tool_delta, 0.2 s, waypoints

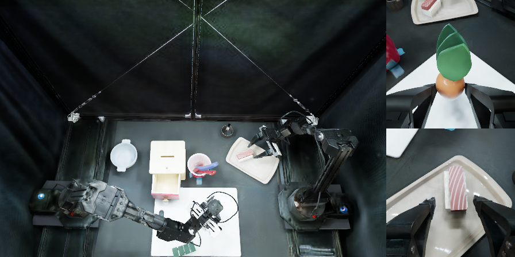R 299 1182 453, -78 55 -31, -35 3 94, 51. L 106 1156 190, 48 71 51, 71 3 -71, 38. Camera 1235, 2 90 43, 100 -2 0

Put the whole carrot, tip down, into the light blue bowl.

R508504492498501499501 L507502493498501499484
